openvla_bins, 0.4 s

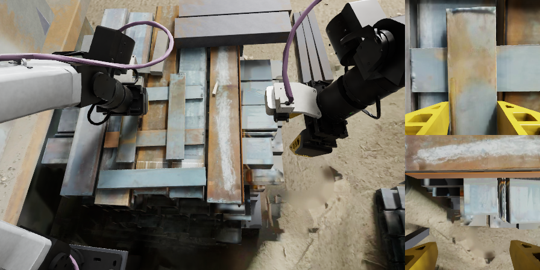R 170 -10 494, -36 40 84, 1 -90 43, 61. L -171 -73 629, 1 2 100, 100 -2 -1, 39. Camera 554, -5 -41 -91

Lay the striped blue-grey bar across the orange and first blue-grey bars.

128 128 128 128 128 128 168 129 128 125 128 131 128 142
